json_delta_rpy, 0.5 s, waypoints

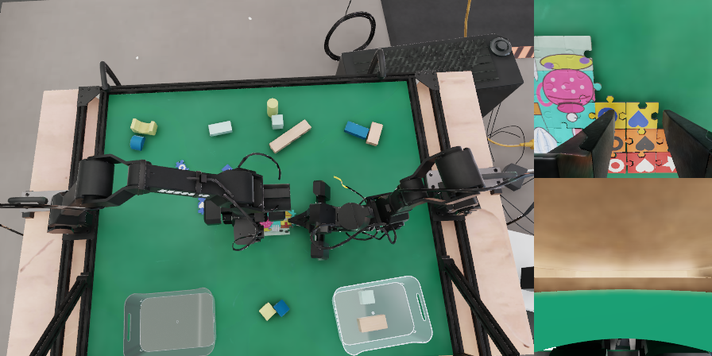R -25 -73 10, 10 90 -43, -99 12 0, 0. L -4 42 15, 0 0 -100, -1 100 0, 32. Camera -204 -12 971, 29 0 -96, -5 -100 -1

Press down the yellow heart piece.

{"right": {"position": {"x": 0.0, "y": -2.9, "z": -5.6}, "rotation": {"roll": -1.4, "pitch": -0.3, "yaw": 0.1}}, "left": {"position": {"x": -0.2, "y": 1.9, "z": 2.7}, "rotation": {"roll": 0.1, "pitch": 0.0, "yaw": 0.0}, "grip": 0.00}}
